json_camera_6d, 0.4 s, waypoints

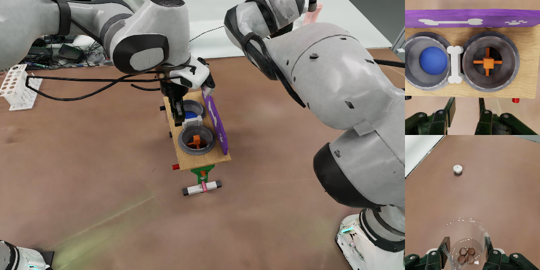R 283 -275 851, 49 32 81, 52 64 -56, 51. L -76 -52 775, -3 61 80, 26 77 -58, 36. Camera 857, 0 -62 -79
{"right": {"position": [0.283, -0.275, 0.851], "rotation": [0.699, -0.699, -0.150, 0.520, 0.641, -0.565], "gripper": 0.051}, "left": {"position": [-0.076, -0.052, 0.775], "rotation": [0.965, -0.192, 0.179, 0.261, 0.772, -0.579], "gripper": 0.036}}

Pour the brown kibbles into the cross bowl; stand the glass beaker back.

{"right": {"position": [0.236, -0.239, 0.823], "rotation": [0.729, -0.676, -0.108, 0.517, 0.647, -0.560], "gripper": 0.011}, "left": {"position": [-0.140, -0.057, 0.779], "rotation": [0.970, -0.186, 0.160, 0.245, 0.767, -0.593], "gripper": 0.036}}
